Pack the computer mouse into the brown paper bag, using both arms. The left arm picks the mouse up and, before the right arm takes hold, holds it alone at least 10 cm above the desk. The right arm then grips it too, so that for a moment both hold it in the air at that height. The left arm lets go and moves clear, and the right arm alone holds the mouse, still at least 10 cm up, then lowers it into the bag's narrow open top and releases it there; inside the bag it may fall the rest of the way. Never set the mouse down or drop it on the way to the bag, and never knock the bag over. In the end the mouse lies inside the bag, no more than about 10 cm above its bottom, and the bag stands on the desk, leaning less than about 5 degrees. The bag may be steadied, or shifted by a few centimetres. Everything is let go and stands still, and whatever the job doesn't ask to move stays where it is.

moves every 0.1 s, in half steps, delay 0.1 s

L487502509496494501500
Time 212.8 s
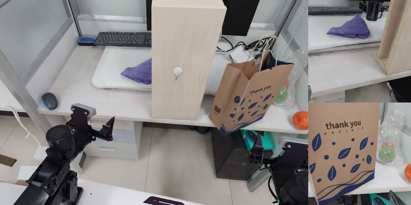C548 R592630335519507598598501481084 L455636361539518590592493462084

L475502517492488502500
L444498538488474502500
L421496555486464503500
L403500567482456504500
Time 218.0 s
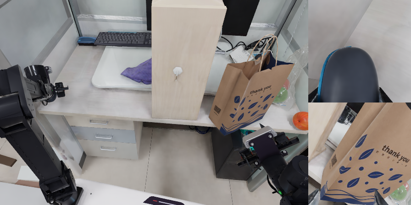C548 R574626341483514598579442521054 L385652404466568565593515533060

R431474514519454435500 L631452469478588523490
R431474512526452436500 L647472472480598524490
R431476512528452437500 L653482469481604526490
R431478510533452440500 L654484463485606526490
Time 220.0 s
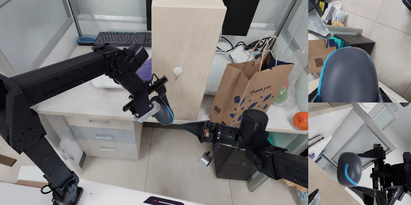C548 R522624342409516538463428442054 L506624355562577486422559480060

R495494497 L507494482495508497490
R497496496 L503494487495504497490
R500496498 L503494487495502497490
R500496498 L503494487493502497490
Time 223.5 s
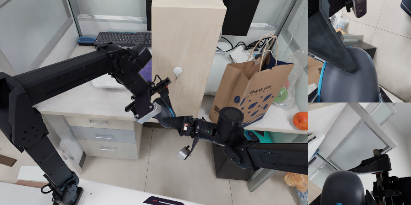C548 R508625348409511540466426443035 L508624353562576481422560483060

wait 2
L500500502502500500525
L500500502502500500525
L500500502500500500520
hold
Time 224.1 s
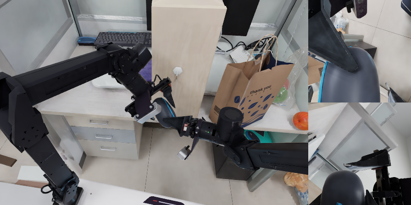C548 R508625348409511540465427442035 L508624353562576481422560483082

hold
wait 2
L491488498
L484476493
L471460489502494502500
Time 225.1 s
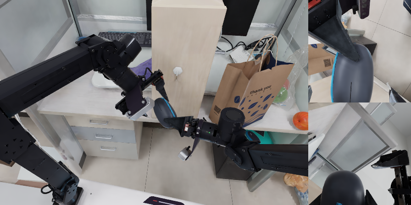C548 R510624347409511541465426443035 L501614350564577491424560474083

R581476469467520511490 L498518529504406497500
R578460482446536523490 L518534529500402480500
R565454499429550535490 L532544526499402464500
R562454512419560541490 L543548522498404449500
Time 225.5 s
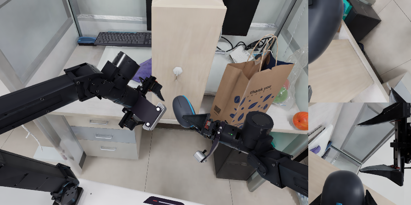C548 R524615344417511554466412467035 L502621351561575526450561439083

R560452514415564544490 L548544523498406439500
R562452514415566546490 L549538521496412429500
R564454514418568547490 L549534521494418422500
R566454511427572552490 L548532517491426414500
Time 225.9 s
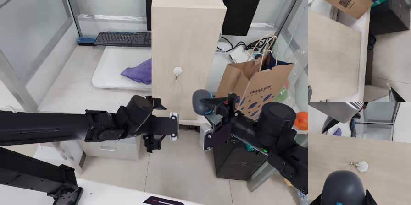C548 R535603347439523576492403523035 L510635352560557556508565425083

R567452511435576554490 L546528515490432408500
R569450510446582558490 L558520513491440414500
R571448508457586560490 L571512510492448420500
R574446512463588559490 L593502508492458432500
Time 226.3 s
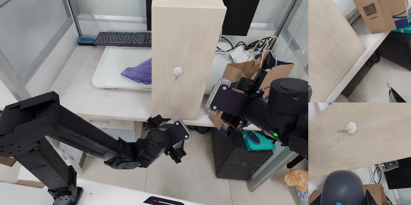C548 R547591349469537588542423547035 L522646352556535575561543434083

R574444514467590560490 L607498505494468442500
R572456532472584555490 L619498502495474454500
R569468549477578549490 L622504500494478462500
R565484579486568540490 L618506507496480468500
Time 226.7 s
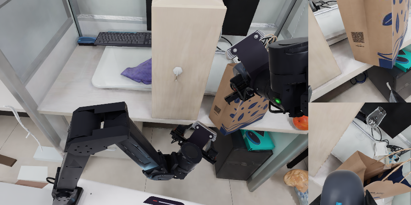C548 R559579355502548588586454523035 L546648352552521582581517444083

R563492599495560534490 L607514515495482475500
R554498597499548525490 L574518542497486486500
R544498587502540520490 L547518560499490494500
R532496559500528512490 L522512557502492498500
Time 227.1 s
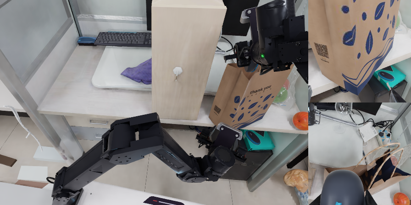C548 R569577374523553582596473491035 L566652355550517585586504449083

R524498536499520506490 L510508541
R515498511498510502490 L505500515
R510500500 L499496506
R509500496 L495494505
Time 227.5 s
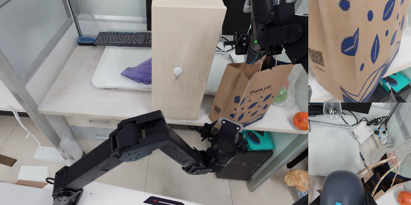C548 R572577381528554579596478481035 L569654362548517586587503450083

R507500496 L495496505
R507498496 L495496505
R507498496 L495496505
R507498496 L495496505
R504500499 L495496503
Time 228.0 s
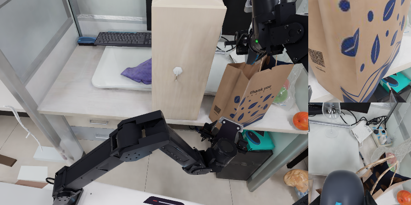C548 R572577380528555579596478481035 L569654362548517586587504451083

L496496503
hold
hold
hold
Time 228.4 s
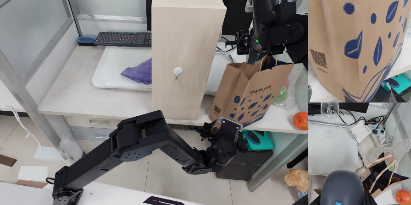C548 R573577380529555579595478480035 L569653362547516587588504452083

hold
R500512500 L503504504
R500524498 L506510509502500498500
R500538502502498502490 L512518518501498494500
R503542504504496501490 L515522523503498493500
R507544507504496501490 L518518527501498494500
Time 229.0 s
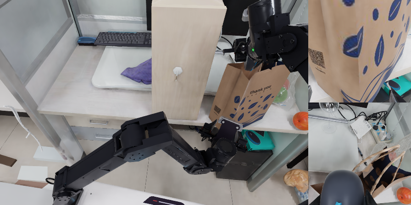C548 R574585380530556578595477480035 L570656365546514588589502453083

R508544509504496501490 L518514527
R508542511505498503490 L517506525
R508538511505498503490 L517506521
R504524507504496501490 L513506514
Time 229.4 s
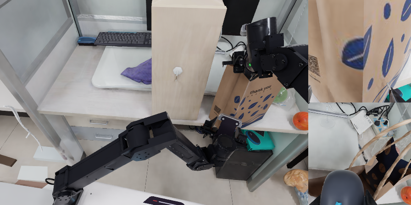C548 R576595381529556578595477480035 L573658371545512588589500455083

R501512506 L509508506
R499502504 L506506501
R498498502 L506506499
R496496501 L504504499
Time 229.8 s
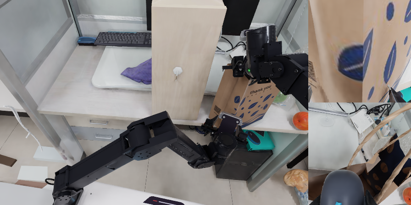C548 R577597382529555578595477481035 L573658372545513588589500455083

R496496501 L504504499
R496496501 L504504499
R498496500 L504504499
L502504500
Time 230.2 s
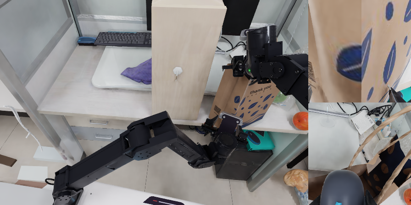C548 R576597382528555579596478481035 L574658372545513588589500454083

hold
hold
hold
R500500500500502500514
R500500500500500500513
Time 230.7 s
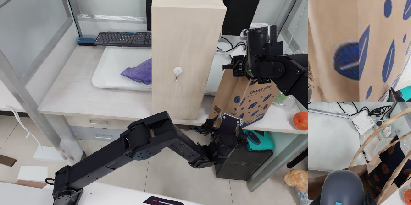C548 R576597382528555579596478482036 L574659372546513588589500454083

R500500500500500500510
hold
hold
hold
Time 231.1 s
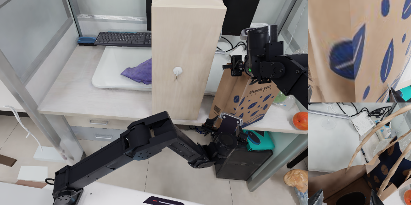C548 R576596382528554579596478481047 L574659372546513588589500454083

hold
hold
R497496495
R496490489
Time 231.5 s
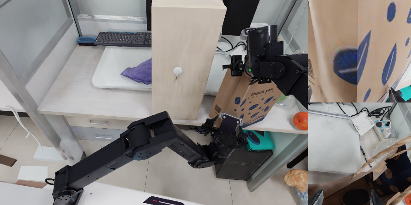C548 R576596382528554579596478482047 L574659372546513588589500454083

R493472477
R491456467
R489440455
R487436447
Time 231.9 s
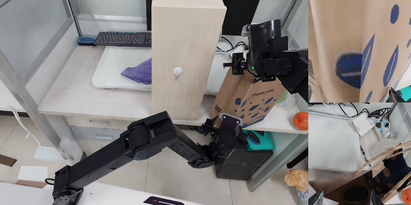C548 R574590377527554580596478482047 L574659372546513588589500454083

R484438442
R486442442
R493460456
R498476472
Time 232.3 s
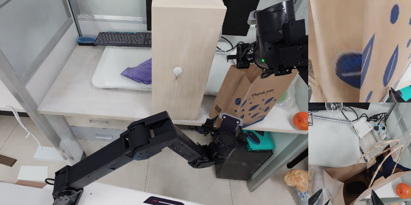C548 R571577368527553580596478483047 L574659372546513588589500454083

R501494485
R501502496
hold
hold
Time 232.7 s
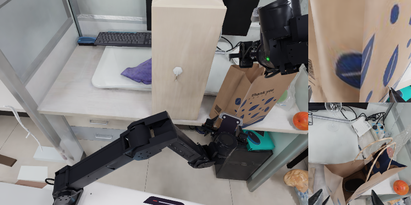C548 R571575365527554580596478482047 L574659372546513588589500454083

hold
R502502500500502500537 L496496491
R502502500500502500537 L490494482
R500500500500502500522 L479482457
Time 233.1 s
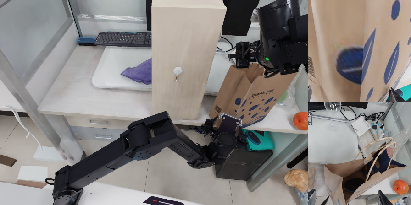C548 R571575365528554580596478481070 L573660371546514588589501454083

R500502500500500500505 L473462438503500493500
L470456431502500491500
L468460431501498494500
L474470452501498494500
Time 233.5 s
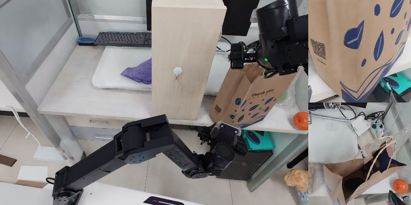C548 R571575365528554579596478481083 L567656358547514587588503453083

L481476469501498494500
L489486488
L493486497
L498488498
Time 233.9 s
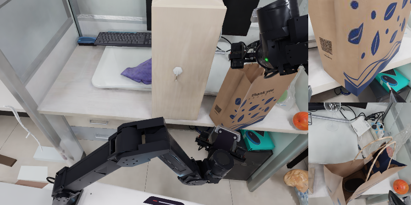C548 R571575365528554579596478481083 L565654355546513588588502453083

L498488498
L500488498
L500490498
L500492498
L500496498
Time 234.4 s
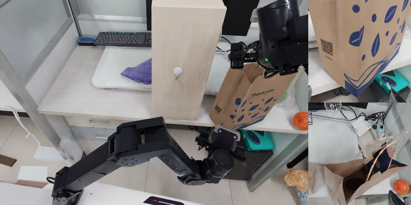C548 R570575365528554580596478481083 L565653354546513588588501453083

hold
hold
hold
hold
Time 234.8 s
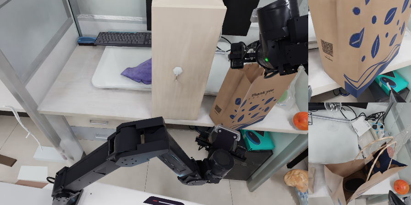C548 R570575365528554580596478481083 L565652354546512588589500453083

hold
hold
hold
hold
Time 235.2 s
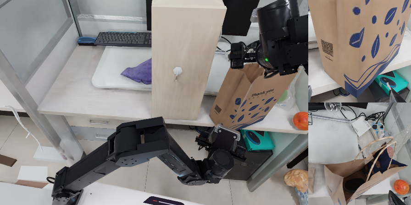C548 R570575365528554580596478481083 L565652354546512588589500453083

hold
hold
hold
hold
